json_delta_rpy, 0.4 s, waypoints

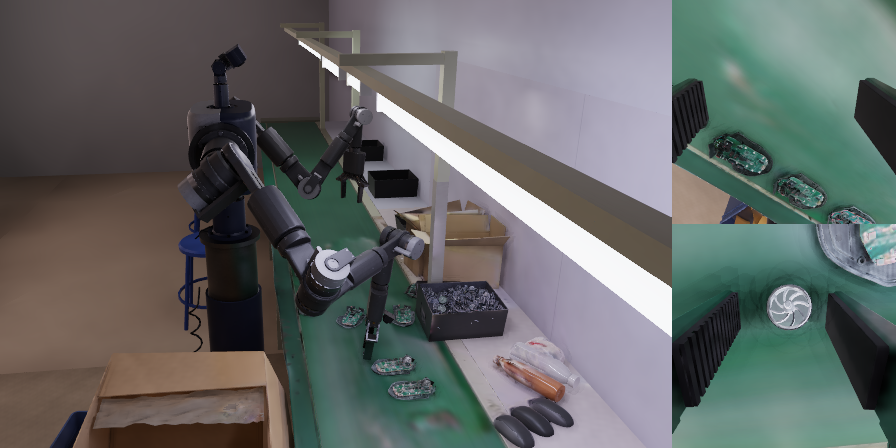R 365 -381 22, -14 2 -99, -18 -98 1, 47. L 449 407 198, -6 -2 -100, 65 -76 -2, 74. Camera 83 -1769 904, 13 93 -34, 99 -14 0

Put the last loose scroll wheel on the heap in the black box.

{"right": {"position": {"x": -0.8, "y": -1.1, "z": -5.8}, "rotation": {"roll": -0.3, "pitch": 0.0, "yaw": 0.1}, "grip": 0.36}}
